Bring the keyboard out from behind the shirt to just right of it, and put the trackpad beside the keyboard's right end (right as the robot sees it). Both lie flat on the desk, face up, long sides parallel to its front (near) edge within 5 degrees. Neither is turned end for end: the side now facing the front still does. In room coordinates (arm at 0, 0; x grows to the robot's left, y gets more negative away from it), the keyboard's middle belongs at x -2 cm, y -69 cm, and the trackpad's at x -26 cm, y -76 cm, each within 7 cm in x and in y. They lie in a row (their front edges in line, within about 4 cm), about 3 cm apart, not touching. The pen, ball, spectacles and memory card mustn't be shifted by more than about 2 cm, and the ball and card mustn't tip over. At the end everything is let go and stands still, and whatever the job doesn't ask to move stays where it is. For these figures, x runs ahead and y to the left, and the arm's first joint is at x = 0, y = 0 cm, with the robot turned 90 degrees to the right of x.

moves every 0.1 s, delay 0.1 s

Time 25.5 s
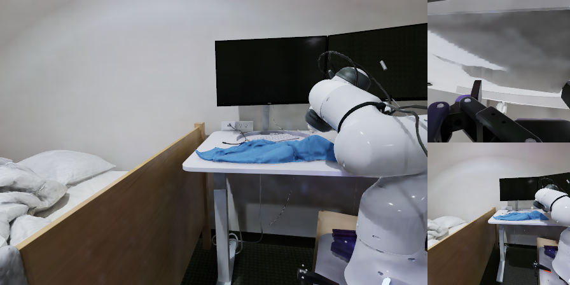C514 R730573519579560514473514595088e600516427

R511504488499508499500
R510504488499507499500
R509505489499506499500
R507505492499504499500
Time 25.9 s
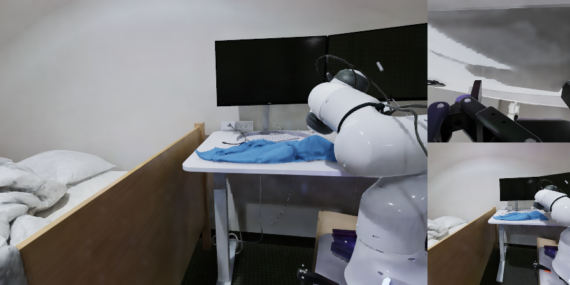C514 R732573516580559509479514597088e600517428

R505505494
R504505495
R503505496
R503505496
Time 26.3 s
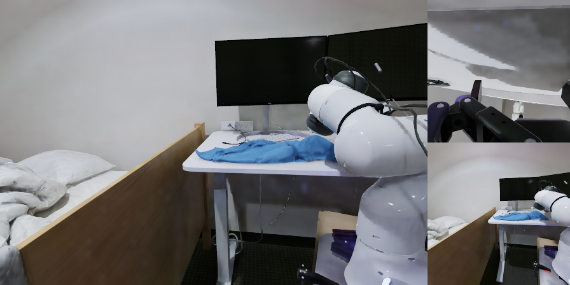C514 R733573516581558507482514597088e600518428

R503505496
R503505496
R503505496
R503505496
R503504497
R502502499
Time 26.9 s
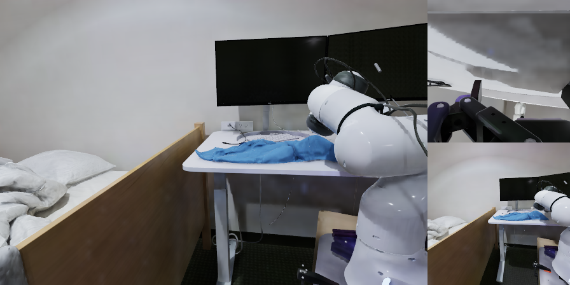C514 R733574515581558506482515597088e600518428

R502501500
hold
R501499502
R501499502
R501499502
R501499502
R501499502
R501499502
R501499502
R500499502
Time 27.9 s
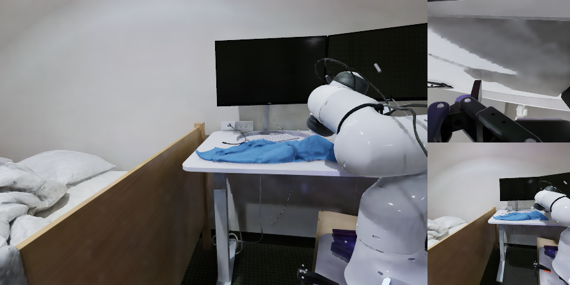C514 R733574514581558505483515597088e600519428

R500499503
R499499503
R499499503
R498500503
R498500503
R495499505501501500500
R492499507501503500500
R489499508501503500500
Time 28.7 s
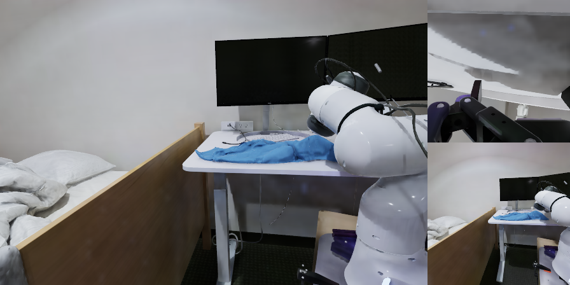C514 R734574514581558505484515597088e601519428

R487498507
R486498503
R484498499
R483498495
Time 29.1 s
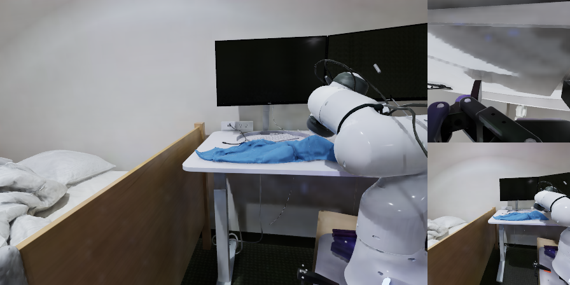C514 R732574516581559504485514598088e600519428

R483498492
R486498491
R490498491
R492498492
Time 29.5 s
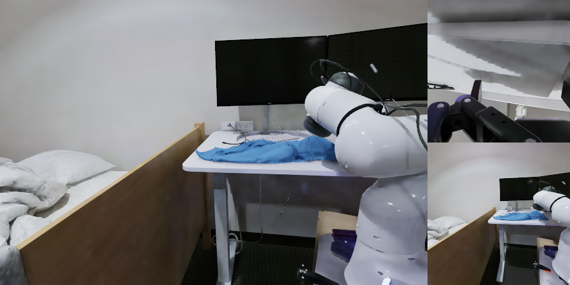C514 R729574515581558503486515598088e597519428

R493498492
R495498491501501501500
R495498490
R496498489501502501500
